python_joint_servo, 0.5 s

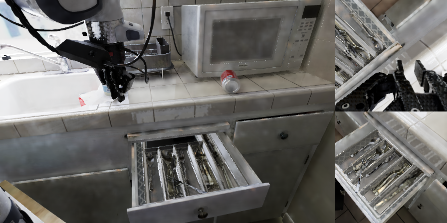R joints 0 -33 -9 -157 3 129 -8, 374 -32 81, 10 13 -99, 7 99 13, 25. Camera 13 -414 311, 75 44 -50, 48 -87 -4
arm.servo_j([-0.008, -0.580, -0.157, -2.735, 0.060, 2.255, -0.131])
arm.gripper.move(0.025)

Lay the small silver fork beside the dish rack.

arm.servo_j([0.024, -0.431, -0.319, -2.656, 0.077, 2.289, -0.448])
arm.gripper.move(0.013)
